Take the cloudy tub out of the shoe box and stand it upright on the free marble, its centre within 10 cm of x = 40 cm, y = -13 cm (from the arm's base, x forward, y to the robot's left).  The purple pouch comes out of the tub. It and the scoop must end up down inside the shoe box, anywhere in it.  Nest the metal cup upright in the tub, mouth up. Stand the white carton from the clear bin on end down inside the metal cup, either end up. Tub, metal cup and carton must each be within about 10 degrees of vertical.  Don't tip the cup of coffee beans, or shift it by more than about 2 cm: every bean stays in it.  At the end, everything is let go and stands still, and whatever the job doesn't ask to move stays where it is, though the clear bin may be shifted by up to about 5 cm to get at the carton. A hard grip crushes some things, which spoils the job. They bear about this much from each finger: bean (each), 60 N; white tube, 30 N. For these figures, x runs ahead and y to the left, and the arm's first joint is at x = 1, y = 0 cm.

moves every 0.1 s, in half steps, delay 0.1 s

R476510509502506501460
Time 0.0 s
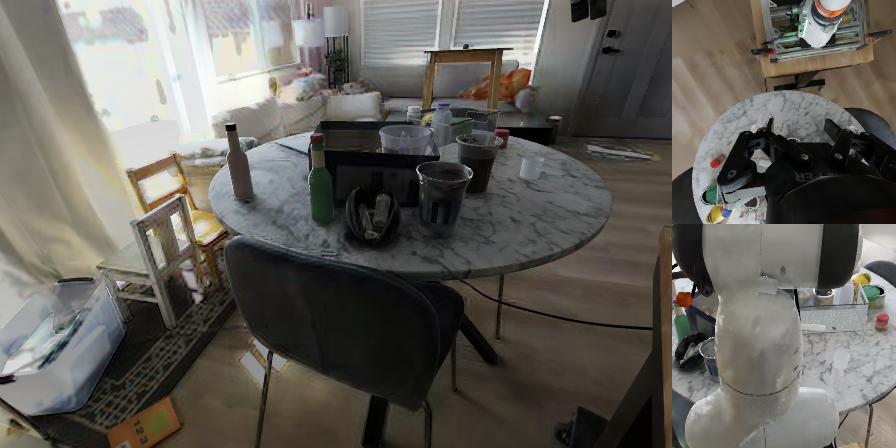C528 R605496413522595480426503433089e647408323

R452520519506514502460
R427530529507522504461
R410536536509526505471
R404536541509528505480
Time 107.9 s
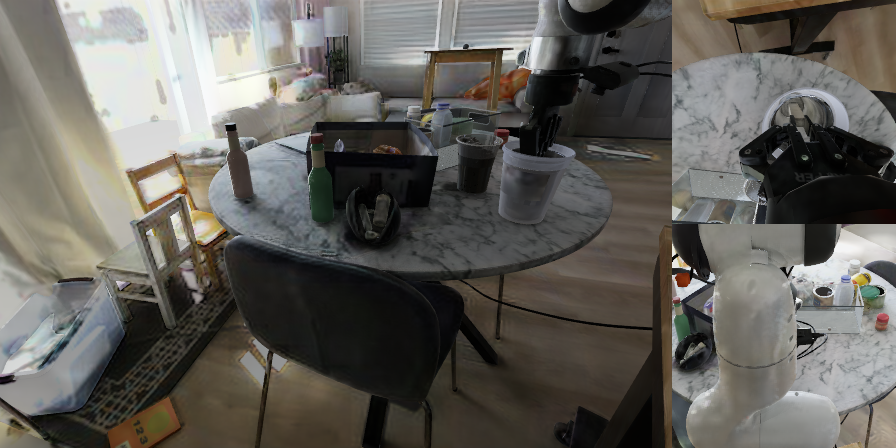C528 R591555405501600498427499432021e635410333

R503504497
R504502493
R504502493
R505502491
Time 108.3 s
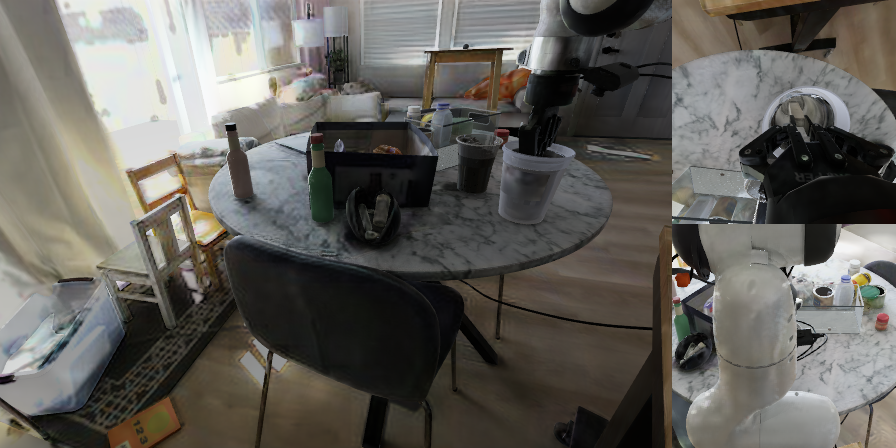C528 R591555405500600500427500432021e635410333

R504502493
R504502493
R504502493
R504502493
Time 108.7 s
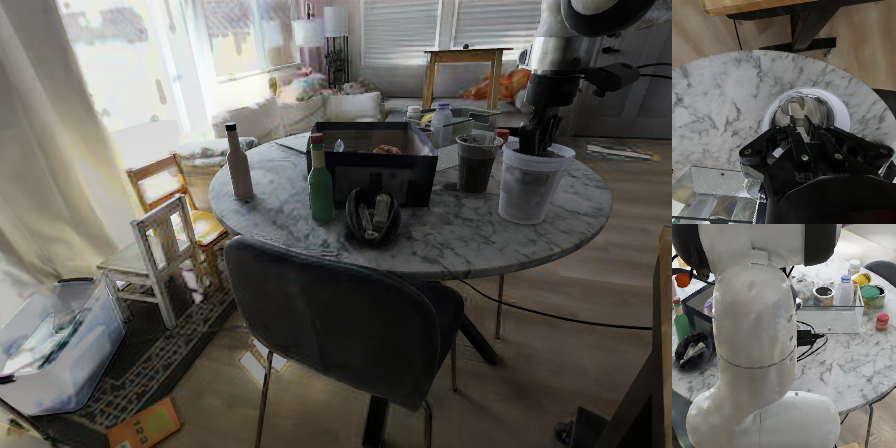C528 R591555405500600500427500432021e635410332

R502502494
R502502494
R503502497
hold
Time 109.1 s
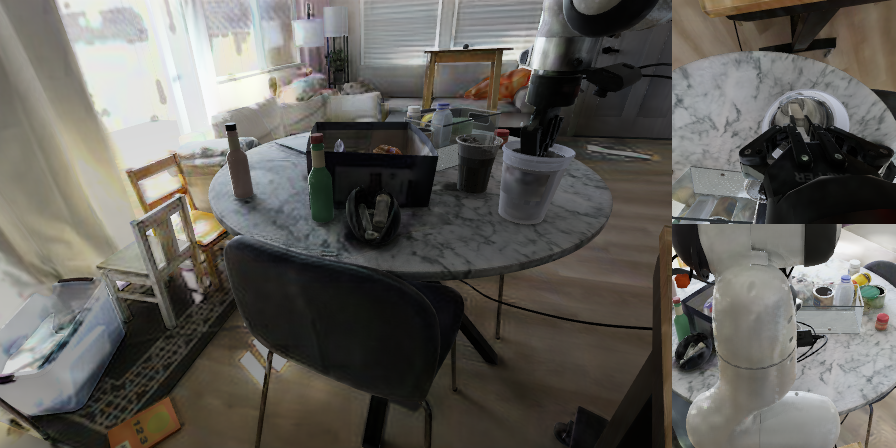C528 R591555404500600500427500432021e636410332

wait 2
R501502498500500500507
R501502498500500500507
R501500498500500500505
R496496505
R495494509
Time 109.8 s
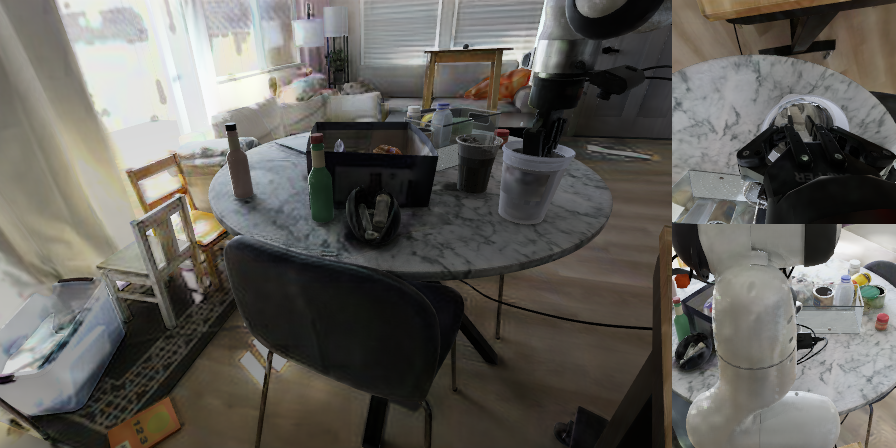C528 R592556403500600499427500432028e636410332

R495494509
R495494506
R495494506
R496496505
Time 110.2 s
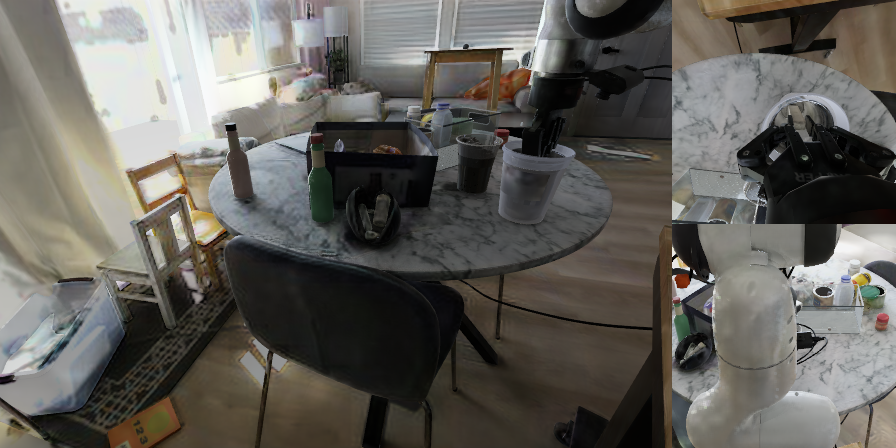C528 R591556404500600500427500432028e636410332

R497496503
R502476501
R501454498
R503422497
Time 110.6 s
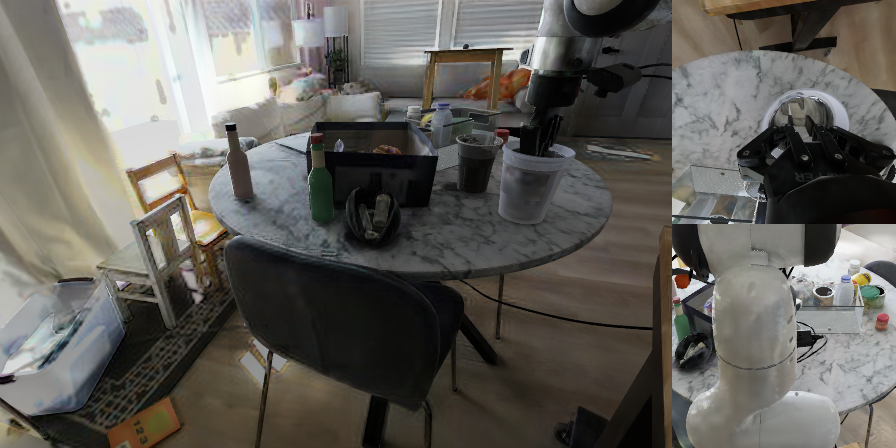C528 R591555405499600501427500432028e636409331

R505396494
R507374492498500499540
R509364489498500499540
R511366488498500499539
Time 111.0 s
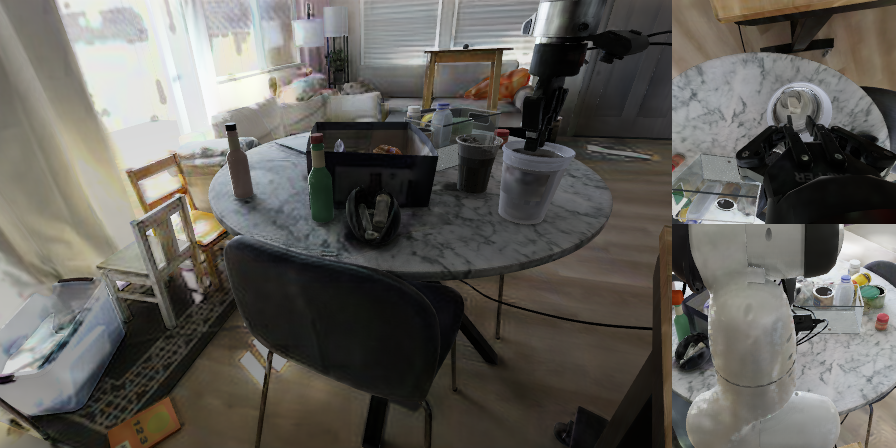C528 R590541406500600500427500432035e641408322

R511374488498500499530
R512416489498500499521
R511456491497500497512
R512488492
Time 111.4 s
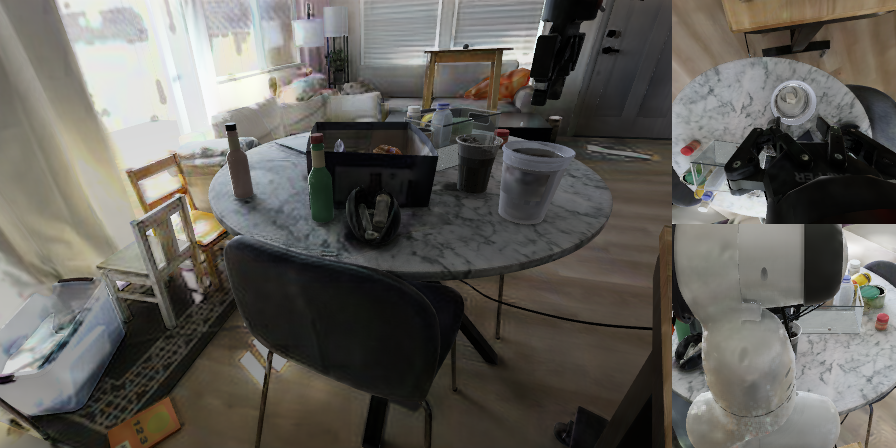C528 R590524405499600502427500432068e648408311

R511502494
R510504495
R508504497
R508504499
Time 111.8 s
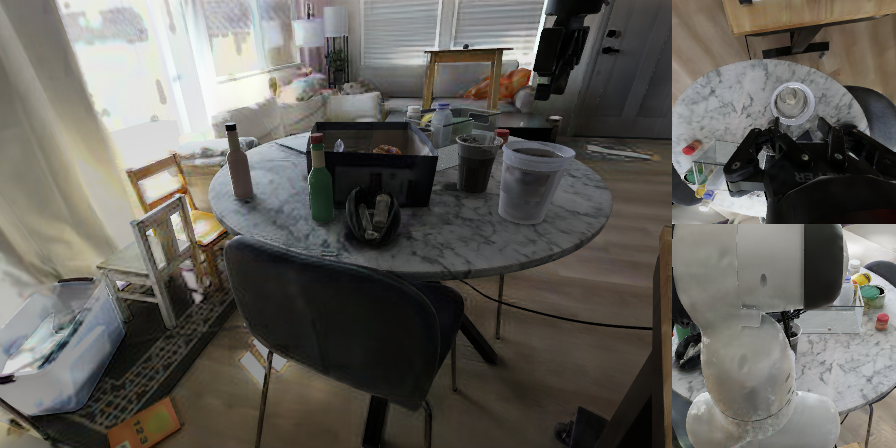C528 R590523404499600501427500432070e649409310

R504502501
hold
hold
hold
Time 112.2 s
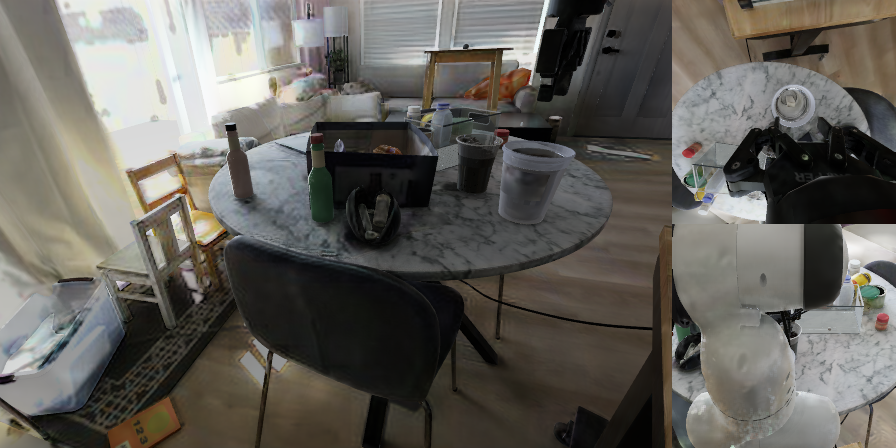C528 R591523404500600500427500432070e649409310

hold
hold
hold
hold
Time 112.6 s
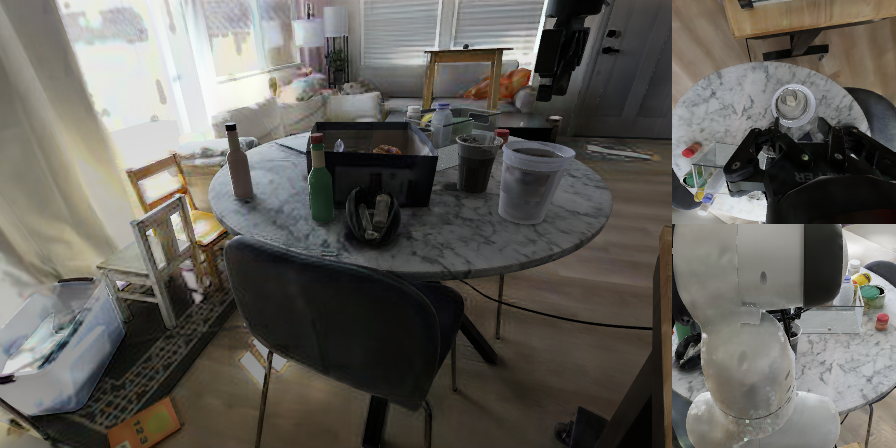C528 R591523404501600500427500432070e648409311

hold
hold
hold
hold
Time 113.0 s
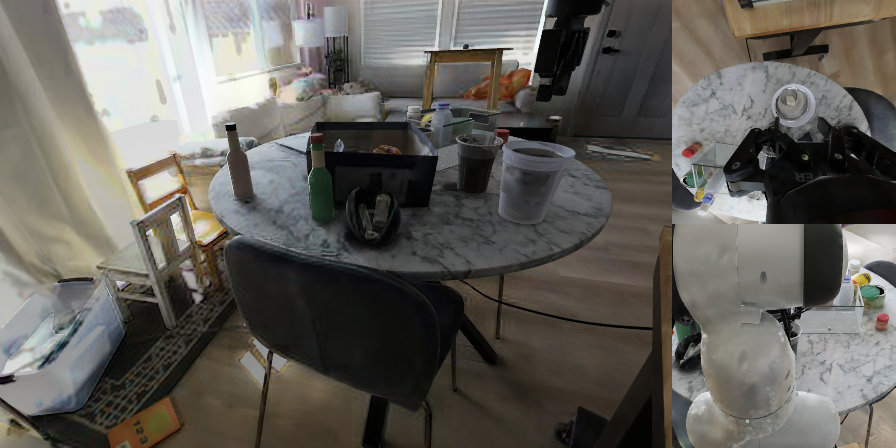C528 R591523404501600500427500432070e648409311

hold
hold
hold
hold
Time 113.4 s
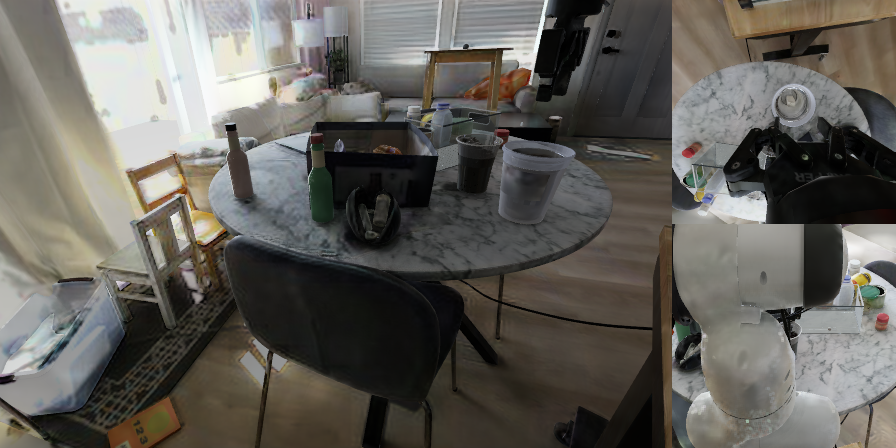C528 R591523404500600500427500432070e648409311

hold
hold
hold
hold
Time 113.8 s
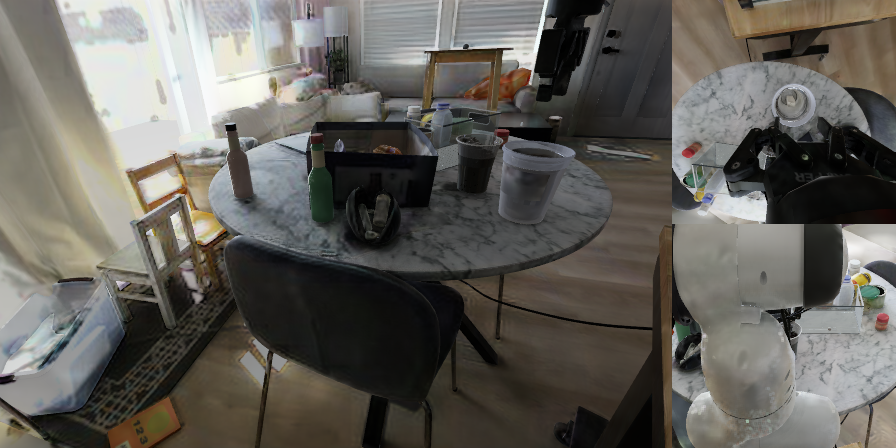C528 R591523404500600500427500432070e648409311

done
